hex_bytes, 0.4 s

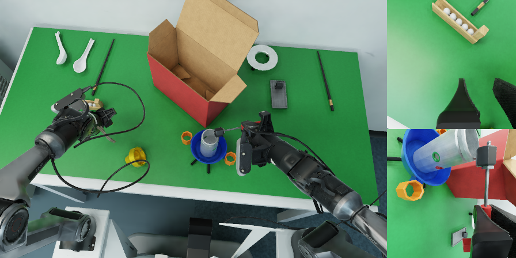R 142 689 285, -40 58 71, -7 -79 61, 14. L -276 777 333, -8 91 41, 85 -15 50, 43. Camera 861, 0 93 38, 100 0 0

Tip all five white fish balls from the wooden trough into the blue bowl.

7FE7FF8057F68097F5FFF90A7EA8A87149A9B11934
